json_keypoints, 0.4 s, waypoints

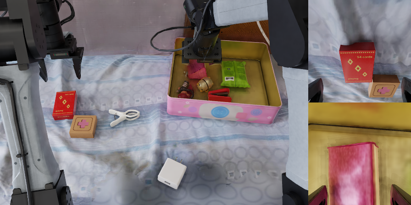R 480 -105 39, 45 -6 -89, -7 -100 3, 67. L 368 284 91, -20 -2 -98, 7 -100 1, 84. Camera -156 51 548, 67 -2 -74, -2 -100 0
{"right": {"points": [426.9, -98.1, 146.6, 483.6, -61.8, 38.3, 477.4, -148.0, 40.6]}, "left": {"points": [391.3, 286.4, 208.8, 371.6, 231.5, 91.6, 363.9, 335.7, 90.7]}}

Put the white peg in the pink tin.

{"right": {"points": [405.9, -89.7, 227.7, 445.7, -39.1, 117.5, 464.4, -123.9, 119.6]}, "left": {"points": [391.1, 286.4, 208.8, 371.6, 232.1, 91.6, 363.8, 335.1, 90.7]}}
